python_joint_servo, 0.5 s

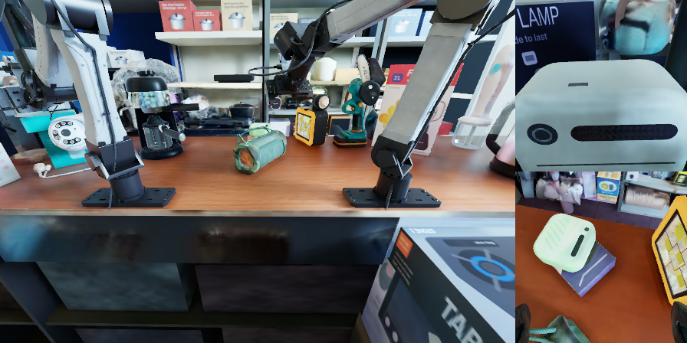R joints 45 81 61 -26 24 21, 324 -87 190, 74 16 -66, 22 -97 1, 98. L joints 59 82 37 35 -6 -1, 211 693 205, 42 89 -18, 90 -43 1, 97. Camera -418 -10 279, 90 2 -43, 2 -100 -1
right.servo_j([0.778, 1.407, 1.070, -0.458, 0.413, 0.374])
right.gripper.move(0.098)
left.servo_j([1.025, 1.433, 0.644, 0.614, -0.103, -0.021])
left.gripper.move(0.097)

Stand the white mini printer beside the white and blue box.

left.servo_j([1.027, 1.437, 0.647, 0.616, -0.100, -0.021])
left.gripper.move(0.073)
